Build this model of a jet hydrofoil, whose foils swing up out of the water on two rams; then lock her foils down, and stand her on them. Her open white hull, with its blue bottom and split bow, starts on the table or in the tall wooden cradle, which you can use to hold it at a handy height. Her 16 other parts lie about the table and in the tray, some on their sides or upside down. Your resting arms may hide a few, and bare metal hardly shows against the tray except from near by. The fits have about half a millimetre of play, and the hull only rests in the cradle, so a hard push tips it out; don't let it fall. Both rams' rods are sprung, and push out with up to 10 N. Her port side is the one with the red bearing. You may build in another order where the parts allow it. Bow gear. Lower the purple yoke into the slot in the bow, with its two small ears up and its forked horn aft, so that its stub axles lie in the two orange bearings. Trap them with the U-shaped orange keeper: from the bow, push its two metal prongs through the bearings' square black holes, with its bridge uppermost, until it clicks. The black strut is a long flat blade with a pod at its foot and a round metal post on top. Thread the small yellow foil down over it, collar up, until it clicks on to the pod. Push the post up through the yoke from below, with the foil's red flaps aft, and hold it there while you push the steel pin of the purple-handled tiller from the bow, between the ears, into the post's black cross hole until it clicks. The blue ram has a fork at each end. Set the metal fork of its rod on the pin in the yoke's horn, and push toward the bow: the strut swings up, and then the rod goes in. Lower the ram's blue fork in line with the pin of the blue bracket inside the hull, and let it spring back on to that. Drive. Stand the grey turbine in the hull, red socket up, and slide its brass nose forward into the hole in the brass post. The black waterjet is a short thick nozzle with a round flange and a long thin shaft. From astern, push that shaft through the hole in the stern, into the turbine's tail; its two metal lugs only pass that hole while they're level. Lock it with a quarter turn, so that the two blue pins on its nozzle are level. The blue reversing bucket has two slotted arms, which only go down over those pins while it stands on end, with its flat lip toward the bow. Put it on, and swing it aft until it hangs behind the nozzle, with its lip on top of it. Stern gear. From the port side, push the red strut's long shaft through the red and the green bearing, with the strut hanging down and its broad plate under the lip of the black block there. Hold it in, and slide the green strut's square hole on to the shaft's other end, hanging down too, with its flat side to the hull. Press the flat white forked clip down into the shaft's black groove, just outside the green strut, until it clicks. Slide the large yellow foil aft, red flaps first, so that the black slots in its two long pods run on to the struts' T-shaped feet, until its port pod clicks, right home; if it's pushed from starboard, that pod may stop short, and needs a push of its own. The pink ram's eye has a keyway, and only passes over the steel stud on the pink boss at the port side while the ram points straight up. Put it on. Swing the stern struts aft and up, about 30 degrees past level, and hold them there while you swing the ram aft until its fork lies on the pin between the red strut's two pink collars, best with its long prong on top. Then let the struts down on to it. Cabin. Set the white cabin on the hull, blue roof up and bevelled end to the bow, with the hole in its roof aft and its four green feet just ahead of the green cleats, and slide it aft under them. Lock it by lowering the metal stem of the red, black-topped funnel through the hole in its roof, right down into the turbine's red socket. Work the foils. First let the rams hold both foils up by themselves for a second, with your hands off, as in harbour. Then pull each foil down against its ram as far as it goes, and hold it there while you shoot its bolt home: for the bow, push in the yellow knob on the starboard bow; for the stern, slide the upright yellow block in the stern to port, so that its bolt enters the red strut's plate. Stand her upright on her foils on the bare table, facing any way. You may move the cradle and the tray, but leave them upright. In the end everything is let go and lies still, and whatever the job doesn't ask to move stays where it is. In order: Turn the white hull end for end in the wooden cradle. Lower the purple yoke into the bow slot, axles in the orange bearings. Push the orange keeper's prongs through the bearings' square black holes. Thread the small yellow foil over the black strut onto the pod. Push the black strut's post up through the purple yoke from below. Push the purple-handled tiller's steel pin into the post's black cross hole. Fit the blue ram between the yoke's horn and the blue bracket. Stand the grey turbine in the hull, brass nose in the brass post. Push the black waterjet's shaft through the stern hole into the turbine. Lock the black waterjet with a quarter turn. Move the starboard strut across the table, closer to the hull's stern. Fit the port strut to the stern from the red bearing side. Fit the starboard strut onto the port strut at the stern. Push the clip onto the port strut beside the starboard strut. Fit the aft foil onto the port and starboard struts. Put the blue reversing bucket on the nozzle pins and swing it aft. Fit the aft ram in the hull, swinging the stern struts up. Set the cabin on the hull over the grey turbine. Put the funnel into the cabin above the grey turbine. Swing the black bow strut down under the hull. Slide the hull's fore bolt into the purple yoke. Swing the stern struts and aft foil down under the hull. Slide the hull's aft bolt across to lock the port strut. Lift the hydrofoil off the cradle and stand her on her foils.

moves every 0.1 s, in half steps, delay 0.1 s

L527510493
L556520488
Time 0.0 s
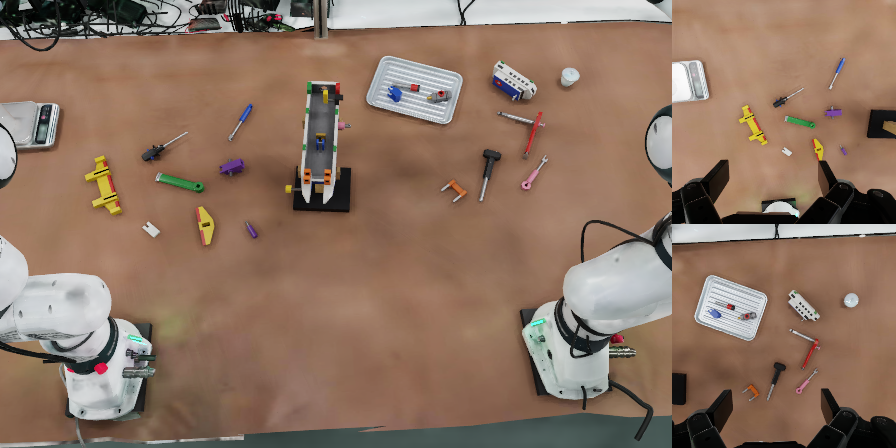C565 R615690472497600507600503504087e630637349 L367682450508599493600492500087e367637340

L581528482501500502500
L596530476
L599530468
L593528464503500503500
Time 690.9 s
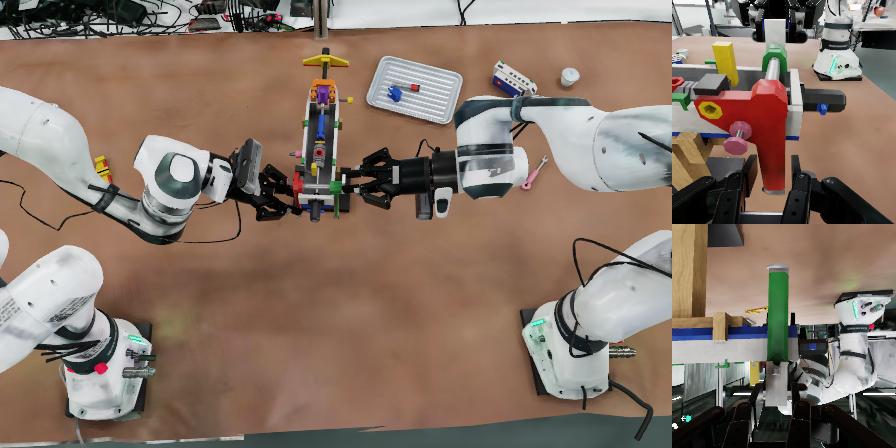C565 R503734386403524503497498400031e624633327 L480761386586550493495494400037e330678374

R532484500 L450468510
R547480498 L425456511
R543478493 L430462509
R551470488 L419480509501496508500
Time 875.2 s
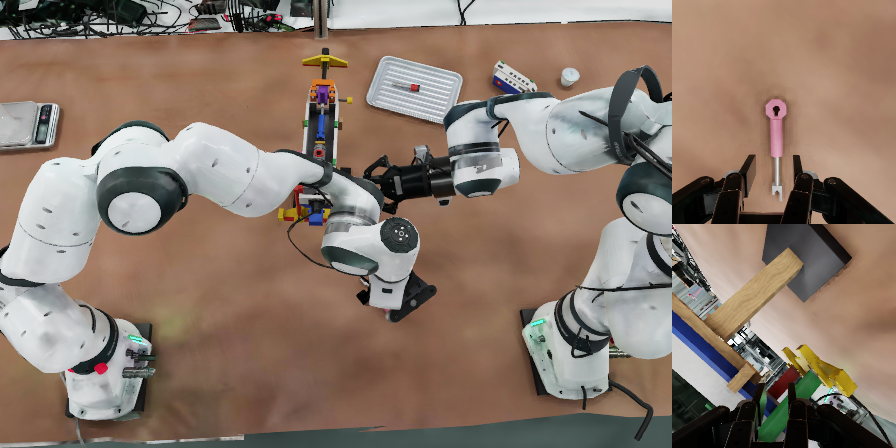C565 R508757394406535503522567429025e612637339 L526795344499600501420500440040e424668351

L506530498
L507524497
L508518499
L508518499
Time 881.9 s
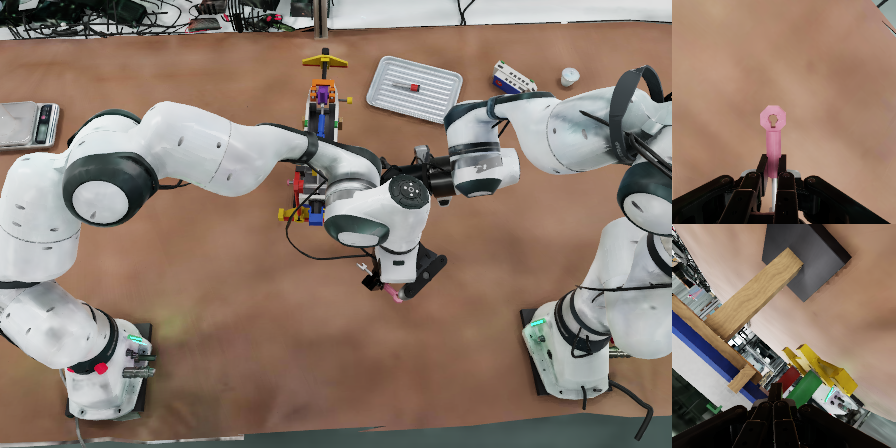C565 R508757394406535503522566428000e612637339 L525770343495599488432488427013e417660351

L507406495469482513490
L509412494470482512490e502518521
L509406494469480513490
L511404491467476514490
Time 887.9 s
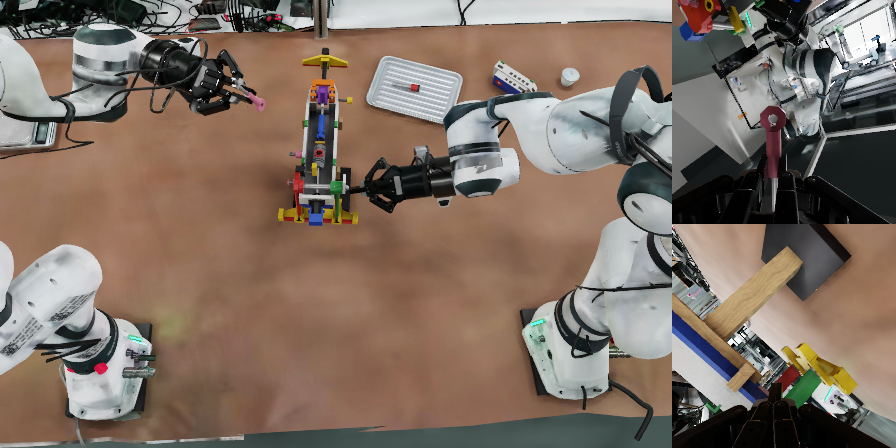C565 R508756394406535503522566428000e612637339 L460693408589489455538463584013e358640345

L503568518479470513490
L501572519479468513490
L500566522481470512490
L500570522481470512490
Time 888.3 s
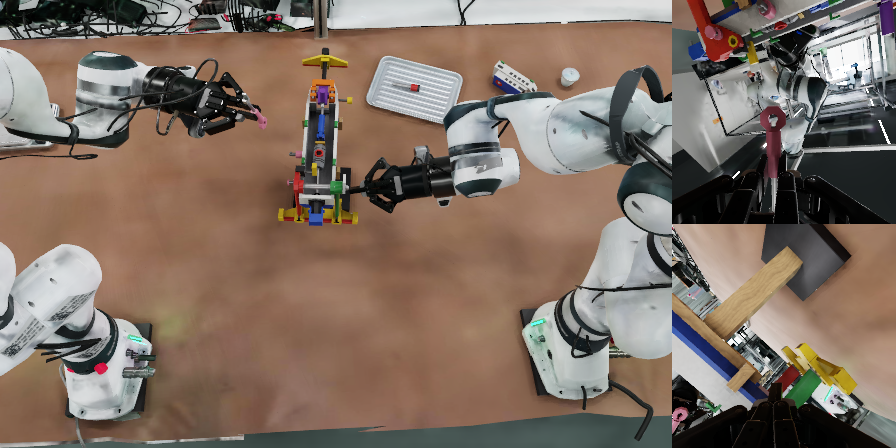C565 R508756394406535503522566428000e612637339 L461706408594491468529476593013e360639343

L498572522479468513490
L499564524480470510490
L505568522480470510490e504500498
L509564522482472509490
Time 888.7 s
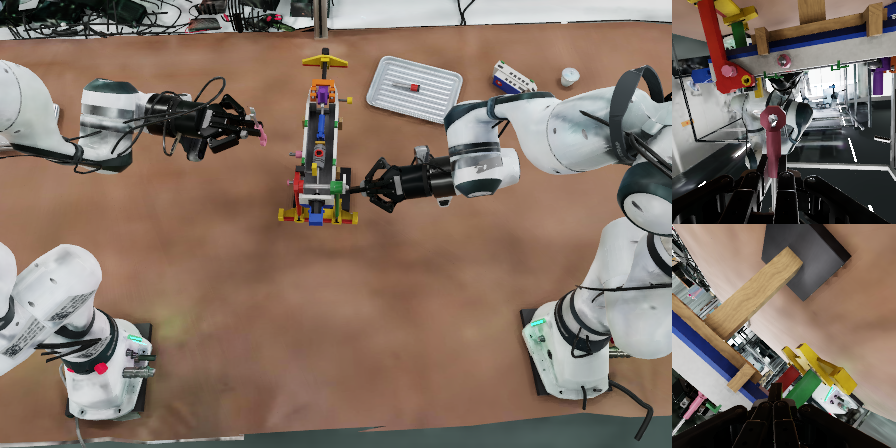C565 R508756394406535503522566428000e612637339 L461719408598495482518490598013e361639342

L514556523484476509490
L515532520491482504490
L528514521495488498490
L538500524498492496490
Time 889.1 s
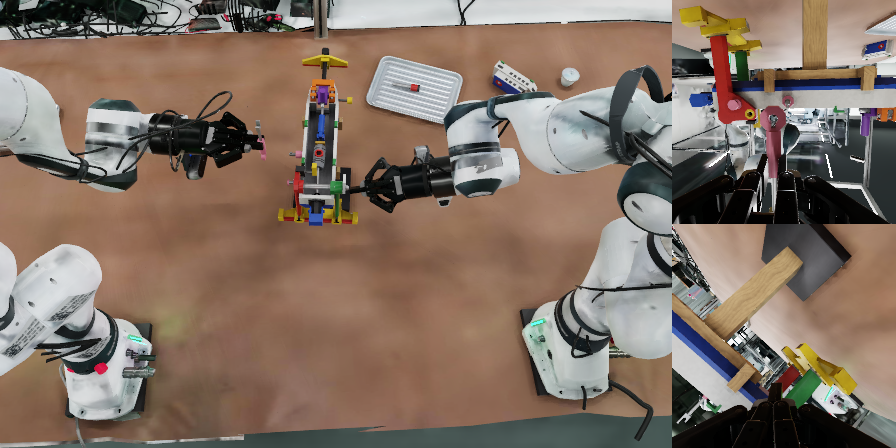C565 R508756394406535503522566428000e612637339 L461730408600502492508499600013e361639342

L544496523500494494490
L544492523501494493490
L538488525501494491490
L535484529503494492490
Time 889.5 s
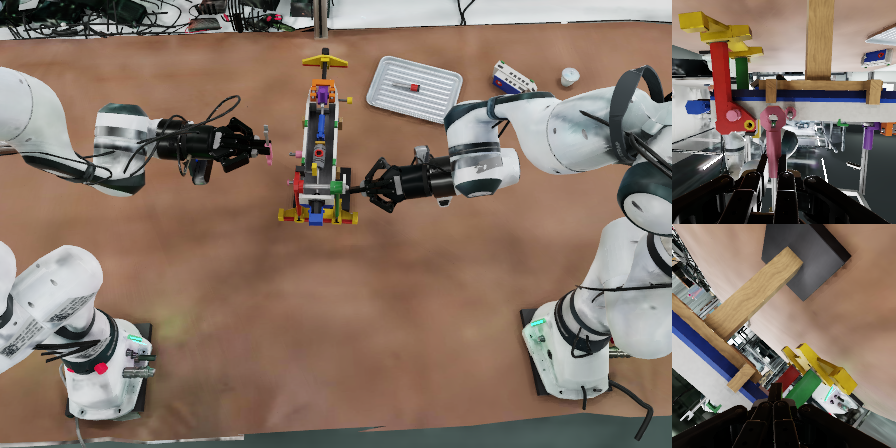C565 R508756394406535503522566428000e612637339 L464733407600503493507502600013e361639344

L534482531505494491490
L534480531507494491490
L536480531507496491490
L534480529507496491490
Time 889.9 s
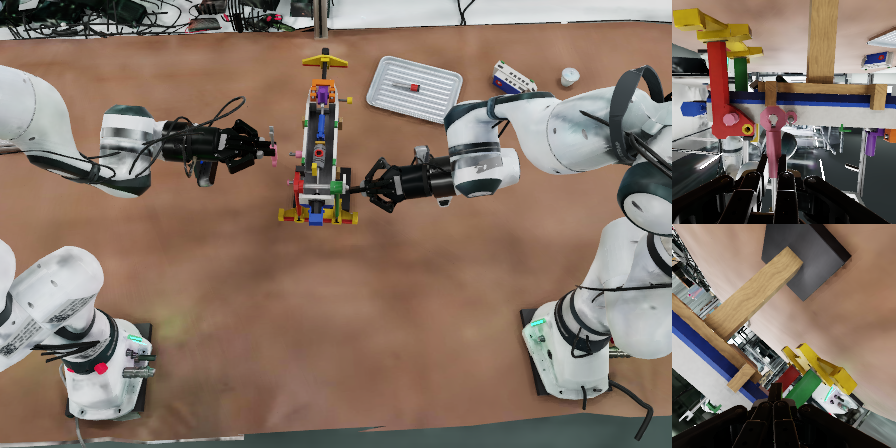C565 R508756394406535503522566428000e612637339 L467734407600504494506504600013e361640345

L528480532507496491490
L524480531507494491490
L519480531507494491490
L517480530507494491490
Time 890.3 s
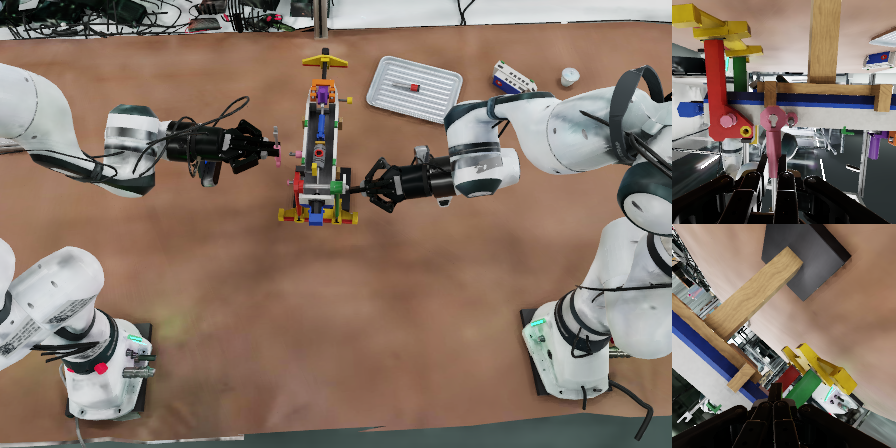C565 R508756394406535503522566428000e612637339 L469734407600503493506504600013e360641347

L517478530510494492490
L517478530510494492490
L517480530510496492490
L516480528508496493490
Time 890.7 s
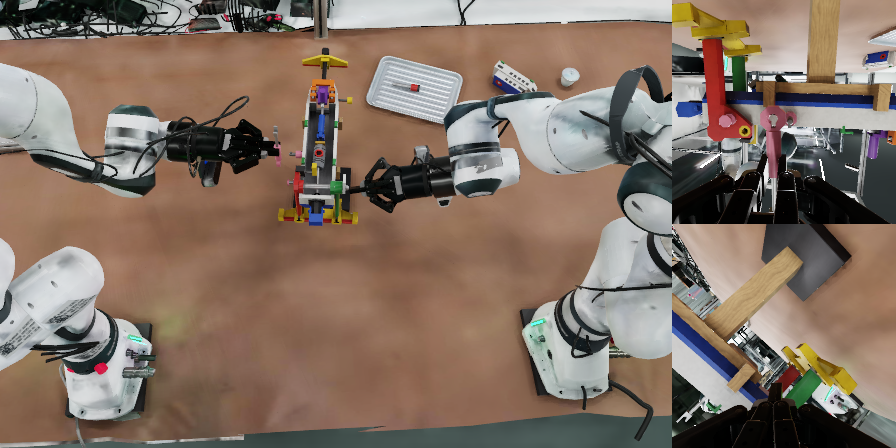C565 R508756394406535503522566428000e612637339 L469734407600503494506504600013e360641347

L516480528508496493490
L516480528508496493490
L516480528508496493490
L516480528508496493490
L515482526506496493490
L509488518504496494490
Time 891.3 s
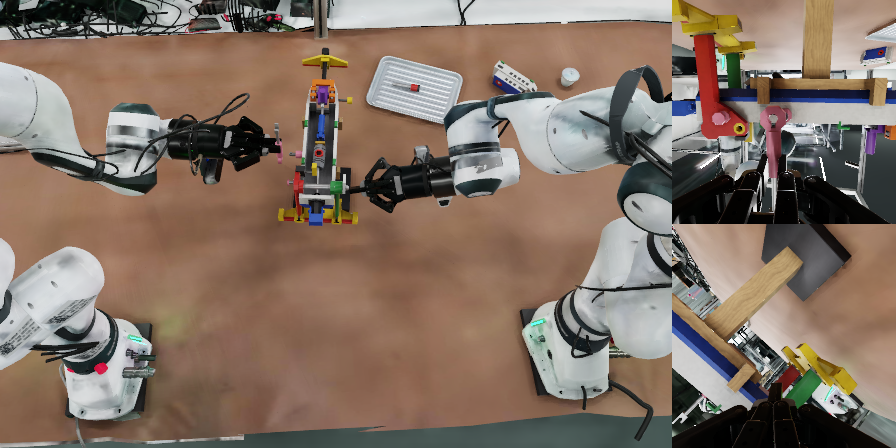C565 R508756394406535503522566428000e612637339 L470733409600502495505501600013e360641347

L505494511
L500500504
L500500504
L499500503
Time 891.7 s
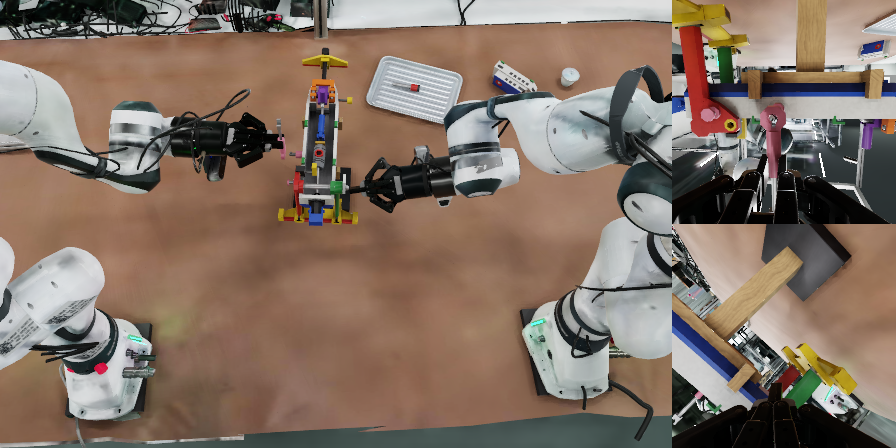C565 R508756394406535503522566428000e612637339 L471732410600500495505500600013e359642349

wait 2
L499500503
L502500504
L503500503501500497490
L505500502
L505500502
